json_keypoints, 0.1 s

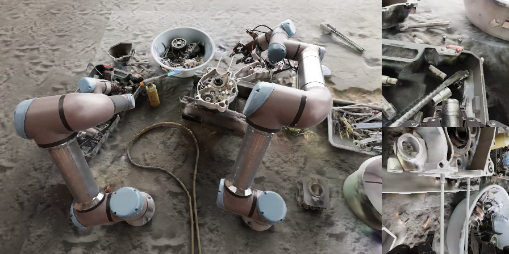R 775 -190 239, 21 63 -75, 23 71 67, 50. L 671 462 76, 57 -24 -79, -26 -96 10, 24. Camera -112 14 1028, 49 3 -87, 3 -100 -1
{"right": {"points": [750.3, -266.0, 327.9, 767.2, -214.9, 215.1, 783.2, -165.0, 262.0]}, "left": {"points": [602.2, 490.5, 170.3, 664.9, 440.7, 78.3, 676.5, 482.7, 73.9]}}

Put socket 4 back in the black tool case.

{"right": {"points": [750.2, -266.3, 327.9, 767.2, -215.1, 215.1, 783.2, -165.2, 262.2]}, "left": {"points": [613.1, 485.1, 135.9, 678.9, 446.7, 42.7, 684.2, 465.9, 40.7]}}
